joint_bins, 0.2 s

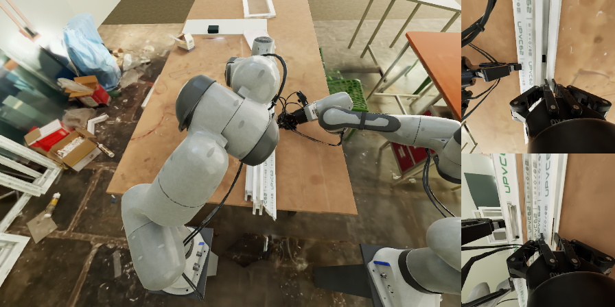R joints -33 89 68 -98 -38 154 -156, 610 30 44, -1 82 -57, 0 -57 -82, 32. L joints -55 42 41 -92 -31 121 -4, 637 134 126, -1 0 -100, -1 100 0, 13. Camera -64 162 838, 52 9 -85, 10 -99 -4

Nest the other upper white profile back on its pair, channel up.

131 128 128 130 128 129 129 94 128 128 128 128 128 128 128 0
